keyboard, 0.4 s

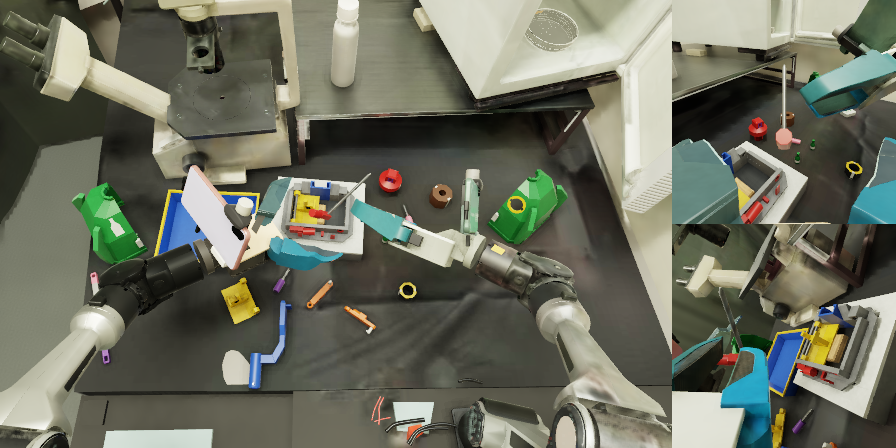R 76 651 358, -79 26 56, 48 82 31, 16. L -2 653 352, 84 15 52, 53 -5 -85, 11. Camera 846, 4 89 46, 100 -5 0

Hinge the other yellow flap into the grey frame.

R> a19 f2 w8 k5 e2 j2 L> a40 r13 s6 k14 q14 l17 x11
